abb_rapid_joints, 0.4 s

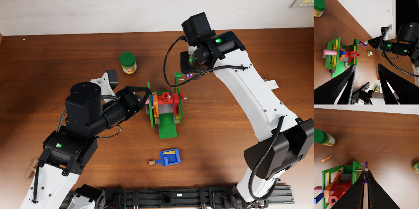R joints 23 111 109 -63 7 17, 435 -92 204, 42 4 -91, 7 -100 -1, 7. L joints -20 59 55 -25 24 -57, 288 70 290, 61 -66 -44, 4 -53 84, 47. Camera 67 31 785, 36 0 -93, -2 -100 -1
T_ROB_R: MoveAbsJ [22.8,111.4,108.5,-63.5,7.0,16.8], vmax, fine, tool0;
T_ROB_R: g_MoveTo 7.2;
T_ROB_L: MoveAbsJ [-20.3,58.8,54.5,-24.9,23.9,-57.2], vmax, fine, tool0;
T_ROB_L: g_MoveTo 47.2;

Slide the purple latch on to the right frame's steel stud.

T_ROB_R: MoveAbsJ [24.0,111.7,109.2,-63.4,7.5,17.8], vmax, fine, tool0;
T_ROB_R: g_MoveTo 0.0;
T_ROB_L: g_MoveTo 47.7;
